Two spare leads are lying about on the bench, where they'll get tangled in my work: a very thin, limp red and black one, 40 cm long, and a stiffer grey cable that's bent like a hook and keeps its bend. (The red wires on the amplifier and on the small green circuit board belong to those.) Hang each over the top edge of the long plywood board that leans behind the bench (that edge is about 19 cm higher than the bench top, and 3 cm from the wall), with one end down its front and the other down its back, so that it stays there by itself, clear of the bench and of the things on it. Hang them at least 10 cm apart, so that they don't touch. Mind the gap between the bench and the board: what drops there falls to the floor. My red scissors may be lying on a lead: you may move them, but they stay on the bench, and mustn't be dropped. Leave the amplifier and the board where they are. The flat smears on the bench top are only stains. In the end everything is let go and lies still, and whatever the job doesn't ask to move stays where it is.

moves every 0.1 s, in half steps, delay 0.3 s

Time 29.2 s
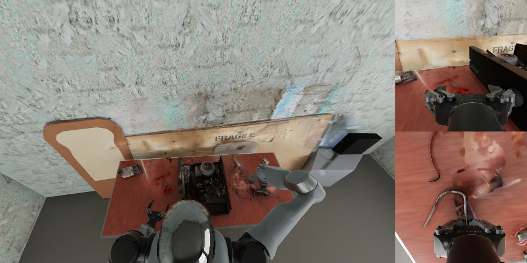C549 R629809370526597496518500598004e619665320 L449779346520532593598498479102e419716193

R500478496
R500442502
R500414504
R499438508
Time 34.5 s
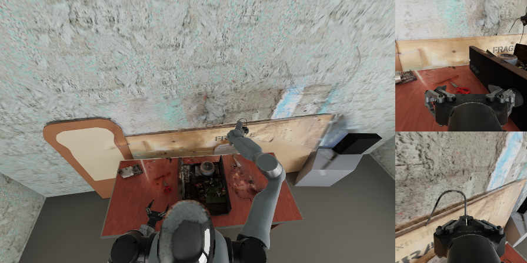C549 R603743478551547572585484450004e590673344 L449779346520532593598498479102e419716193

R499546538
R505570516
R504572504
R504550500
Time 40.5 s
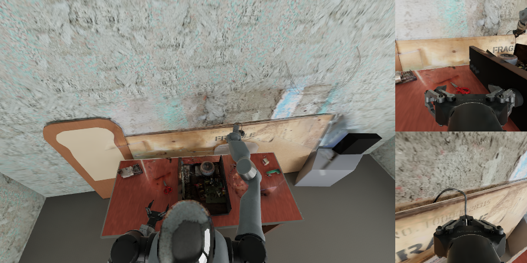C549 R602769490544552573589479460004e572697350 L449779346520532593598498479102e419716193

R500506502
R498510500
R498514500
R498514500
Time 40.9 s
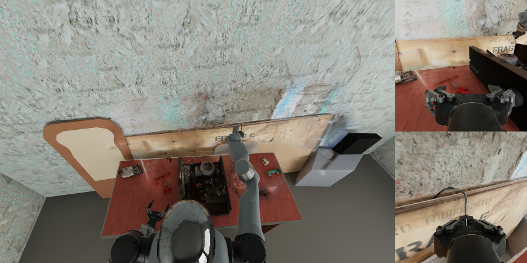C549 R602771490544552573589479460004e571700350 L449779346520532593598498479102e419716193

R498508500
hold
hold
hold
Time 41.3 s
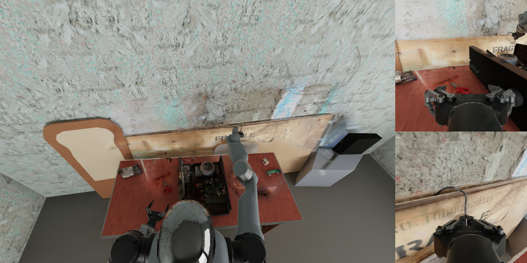C549 R601773490544552573589479460004e570702350 L449779346520532593598498479102e419716193

hold
R500500500500500500519
R500500500500500500519
R500500500500500500516
R500500500500500500505
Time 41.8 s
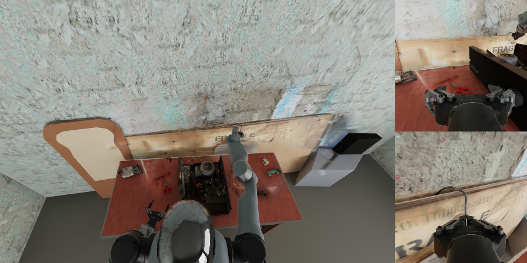C549 R601773490544552573589479460005e569702350 L449779346520532593598498479102e419716193

hold
hold
hold
R495490492
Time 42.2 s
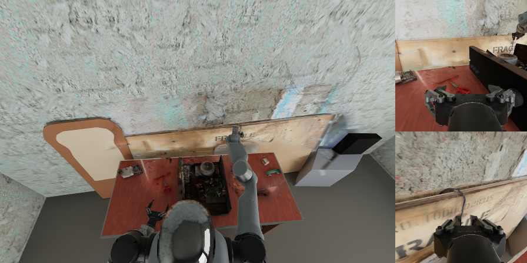C549 R601773490544552573589479460022e570701350 L449779346520532593598498479102e419716193

R489482483
R477462466500500500505
R466452453500498502505
R454446448500496502528
R457446444500498502525
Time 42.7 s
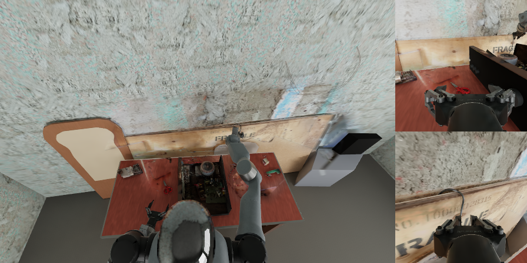C549 R601770486546551573589478459023e577694349 L449779346520532593598498479102e419716193

R460456452498498502533
R469462461498498502520
R482478478500500502512
R493492493
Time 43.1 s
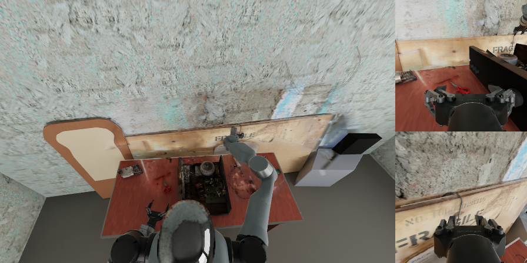C549 R594760477545551573589479460050e587681346 L449779346520532593598498479102e419716193

hold
hold
hold
R498504482500496502500
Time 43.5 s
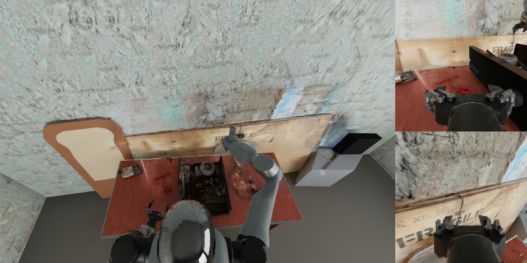C549 R591757474544552573590479461066e591675344 L449779346520532593598498479102e419716193

R495510463500492502500
R491518445498488502495
R484524434496484504495
R482526428495482506500
R490516453498490504500
R490516453498490504500
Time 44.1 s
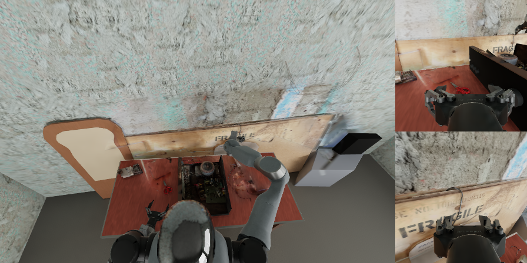C549 R590759466539553575592480466064e597673340 L449779346520532593598498479102e419716193

R485514444498486504500
R490524427496484504500
R488516451498488504500e537500467
R488516451498488504493e537504467
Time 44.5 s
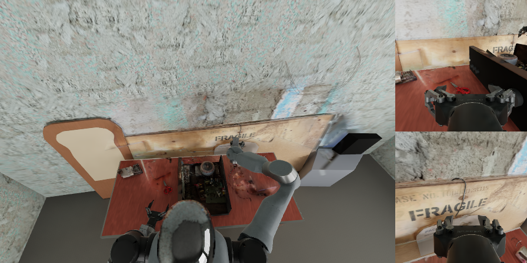C549 R588763455531555578595482475062e605671334 L449779346520532593598498479102e419716193

R485518442498486504493
R486528427495484506495
R490516451498490504500
R492514451498490504500
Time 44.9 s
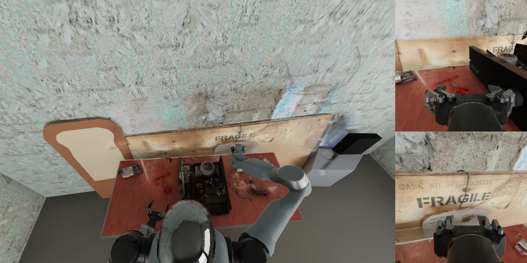C549 R586767443521557579598484485056e614670326 L449779346520532593598498479102e419716193

R485514442498486504500
R488524427495486506500
R490516453498490504500
R490516453498490504492
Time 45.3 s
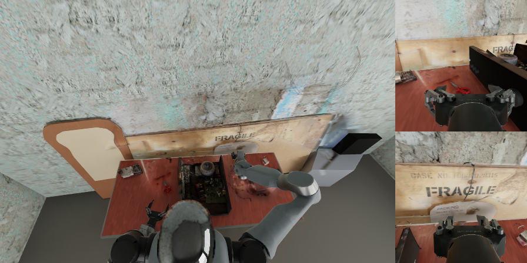C549 R584770433514559580599486493055e620670319 L449779346520532593598498479102e419716193

R487516443498486504492
R488524427495484506494
R492516451498490504500e526512458
R492514453498490504500e524514458
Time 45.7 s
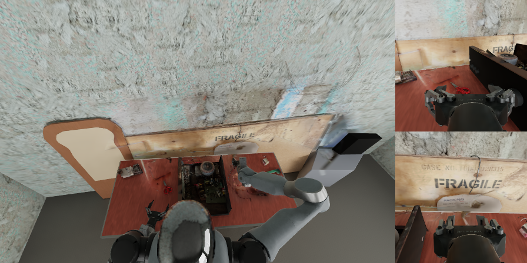C549 R582774423505560580599489502051e625670312 L449779346520532593598498479102e419716193

R487518441498486504500
R489526425496486504500
R492516451498492504500
R490514453498490504493
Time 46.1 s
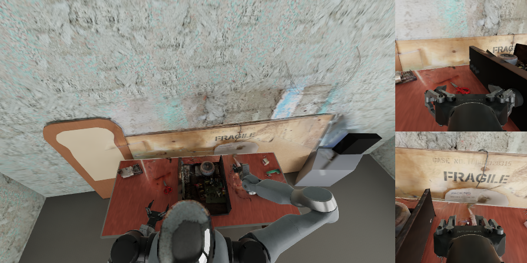C549 R580777412496561579599491512047e631672303 L449779346520532593598498479102e419716193

R487516443500486504493
R488524427495486506495
R492516451498490504500
R492512455498490504500
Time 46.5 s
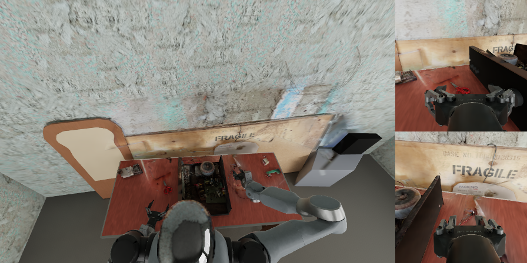C549 R578782399487562577597494522042e635674293 L449779346520532593598498479102e419716193

R487518443498486504500
R488526431495486506500
R494516455498492504500e510520453
R494522473500494502494e503514484
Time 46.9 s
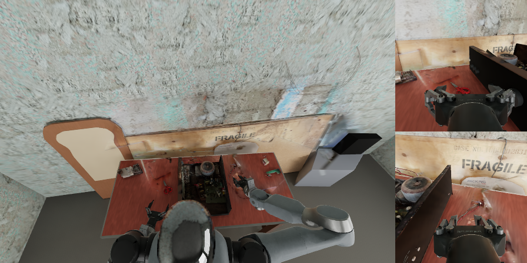C549 R576785389479563575595496530041e637676285 L449779346520532593598498479102e419716193

R488532479500492504494
R490540475496494502495
R494532481498494500500
R495520490
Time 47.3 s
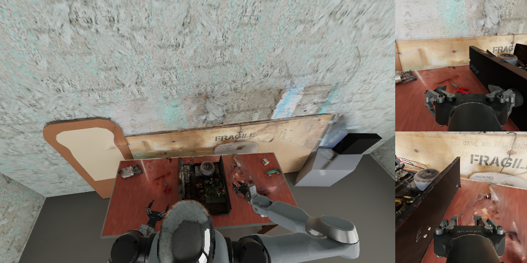C549 R574789381472563572593499536038e639679278 L449779346520532593598498479102e419716193

R500518498
R498516504
R497516506
R499514506
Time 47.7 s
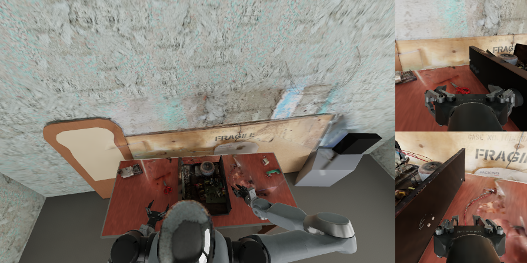C549 R572794378470564571592500539035e638679281 L449779346520532593598498479102e419716193

R499512506
R499510506
R499510506
R502510504
